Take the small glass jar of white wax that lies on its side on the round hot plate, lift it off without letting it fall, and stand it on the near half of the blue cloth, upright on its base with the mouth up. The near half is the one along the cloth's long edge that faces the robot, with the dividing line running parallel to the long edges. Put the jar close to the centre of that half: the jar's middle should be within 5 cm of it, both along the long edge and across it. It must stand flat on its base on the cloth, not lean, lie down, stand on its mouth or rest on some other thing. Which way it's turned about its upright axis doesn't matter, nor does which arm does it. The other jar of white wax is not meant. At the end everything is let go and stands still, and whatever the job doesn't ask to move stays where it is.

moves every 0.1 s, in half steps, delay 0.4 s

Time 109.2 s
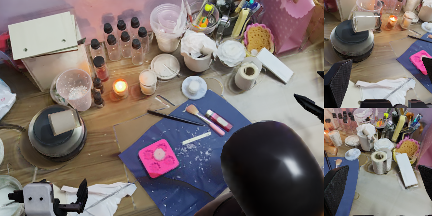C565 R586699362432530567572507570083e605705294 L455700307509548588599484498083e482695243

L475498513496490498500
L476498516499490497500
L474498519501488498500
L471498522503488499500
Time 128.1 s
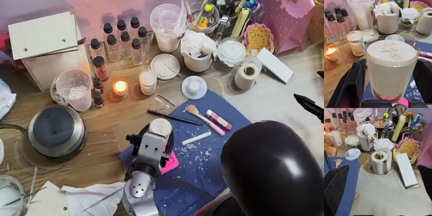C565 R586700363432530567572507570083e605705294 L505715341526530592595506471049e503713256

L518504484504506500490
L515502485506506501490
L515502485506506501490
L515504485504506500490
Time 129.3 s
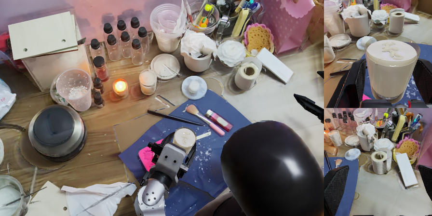C565 R586700363432530567572507570083e605705294 L520719337544525586588506453049e505712250

L510504487504504495490
L513506486504506495490
L515508485505508493490
L517506486503508493490
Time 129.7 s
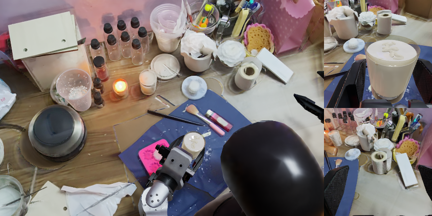C565 R586700363432530567572507570083e605705294 L525721335552523582584504446049e505711249

L517506486503506493490
L514506487505506493490
L510508487505504493490
L507510490505504493490
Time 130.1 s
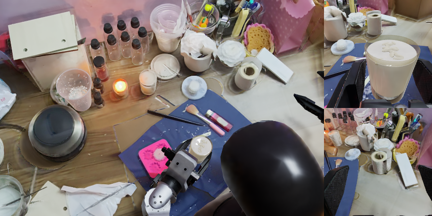C565 R586700363432530567572507570083e605705294 L530723333559520578580503440049e505711249

L503508493505502493490
L501508494504500495490
L499506493504498495490
L498504495504498495490
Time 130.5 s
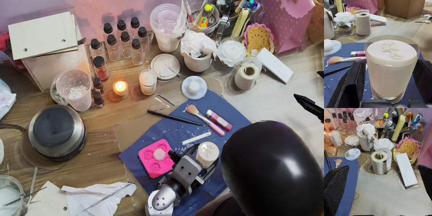C565 R586700363432530567572507570083e605705294 L534725331564518574575501434049e506711249

L498502495
L497502497502498496490
L495500496
L493502497
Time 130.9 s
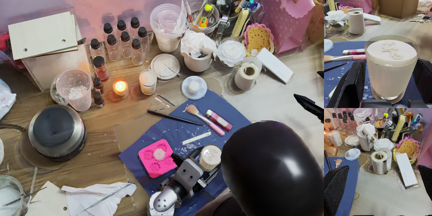C565 R586700363432530567572507570083e605705294 L537729330568516571572500431049e506712250

L490502498503494497490
L487504499503494497490
L487504501503494497490
L487502501503494499490
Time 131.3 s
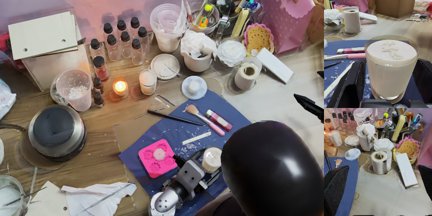C565 R586700363432530567572507570083e605705294 L538730329570515570571500429049e506712251

L487502501503492499490
L487502499501492498490
L487506499501492498490
L487510499499492497490
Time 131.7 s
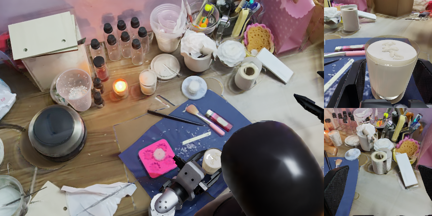C565 R586700363432530567572507570083e605705294 L539732329571514569570500428049e506712251

L487514499498492499490
L486514498496492500490
L485512496494492499490
L485512496494492499490
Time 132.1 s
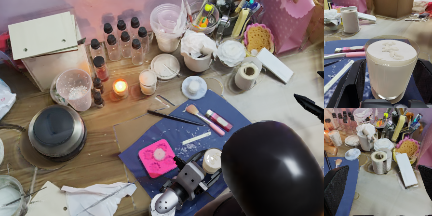C565 R586700363432530567572507570083e605705294 L539732329571512569570501428049e506712252

L485512496494492499490
L485512496494492499490
L487510494493494501490
L489510495495496502490
